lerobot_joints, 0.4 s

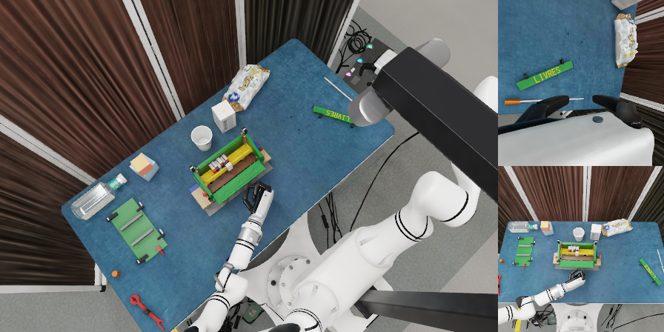R joints 22 -49 -12 -85 -81 88 17, 379 -465 278, 44 28 -85, 86 16 49, 30, tips -9 74 129, -9 126 135, -15 88 81, -33 87 76, -52 92 73. L joints -28 -105 -24 -81 -46 -35 -88, 381 17 113, 94 -1 -33, -2 -100 -1, 0, tips -7 89 131, -5 112 139, 6 89 89, 23 90 84, 42 97 82. Camera 139 207 1201, 26 -21 -94, -64 -77 0
{"right_j1.pos": 22.2, "right_j2.pos": -48.9, "right_j3.pos": -12.2, "right_j4.pos": -85.3, "right_j5.pos": -80.5, "right_j6.pos": 88.0, "right_j7.pos": 16.6, "right_grip.pos": 29, "right_thumb_x.pos": -9.3, "right_thumb_y.pos": 74.0, "right_thumb_z.pos": 129.2, "right_index_x.pos": -8.5, "right_index_y.pos": 126.4, "right_index_z.pos": 135.2, "right_middle_x.pos": -15.0, "right_middle_y.pos": 88.0, "right_middle_z.pos": 80.7, "right_ring_x.pos": -32.9, "right_ring_y.pos": 87.4, "right_ring_z.pos": 75.9, "right_little_x.pos": -51.9, "right_little_y.pos": 92.2, "right_little_z.pos": 72.7, "left_j1.pos": -27.5, "left_j2.pos": -104.9, "left_j3.pos": -23.9, "left_j4.pos": -80.7, "left_j5.pos": -46.0, "left_j6.pos": -35.3, "left_j7.pos": -88.4, "left_grip.pos": 0, "left_thumb_x.pos": -7.4, "left_thumb_y.pos": 88.6, "left_thumb_z.pos": 131.2, "left_index_x.pos": -5.3, "left_index_y.pos": 112.4, "left_index_z.pos": 139.0, "left_middle_x.pos": 5.6, "left_middle_y.pos": 89.0, "left_middle_z.pos": 88.7, "left_ring_x.pos": 23.4, "left_ring_y.pos": 90.3, "left_ring_z.pos": 84.2, "left_little_x.pos": 41.9, "left_little_y.pos": 97.1, "left_little_z.pos": 81.7}

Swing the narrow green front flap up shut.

{"right_j1.pos": 22.2, "right_j2.pos": -48.9, "right_j3.pos": -12.2, "right_j4.pos": -85.3, "right_j5.pos": -80.5, "right_j6.pos": 88.0, "right_j7.pos": 16.6, "right_grip.pos": 34, "right_thumb_x.pos": -9.3, "right_thumb_y.pos": 74.7, "right_thumb_z.pos": 129.0, "right_index_x.pos": -8.5, "right_index_y.pos": 125.9, "right_index_z.pos": 135.1, "right_middle_x.pos": -15.0, "right_middle_y.pos": 88.0, "right_middle_z.pos": 80.7, "right_ring_x.pos": -32.9, "right_ring_y.pos": 87.4, "right_ring_z.pos": 75.9, "right_little_x.pos": -51.9, "right_little_y.pos": 92.2, "right_little_z.pos": 72.7, "left_j1.pos": -29.8, "left_j2.pos": -115.3, "left_j3.pos": -23.4, "left_j4.pos": -67.3, "left_j5.pos": -43.4, "left_j6.pos": -39.9, "left_j7.pos": -88.6, "left_grip.pos": 0, "left_thumb_x.pos": -7.3, "left_thumb_y.pos": 87.9, "left_thumb_z.pos": 131.6, "left_index_x.pos": -5.3, "left_index_y.pos": 112.0, "left_index_z.pos": 138.8, "left_middle_x.pos": 5.6, "left_middle_y.pos": 89.0, "left_middle_z.pos": 88.8, "left_ring_x.pos": 23.4, "left_ring_y.pos": 90.3, "left_ring_z.pos": 84.2, "left_little_x.pos": 41.9, "left_little_y.pos": 97.1, "left_little_z.pos": 81.7}
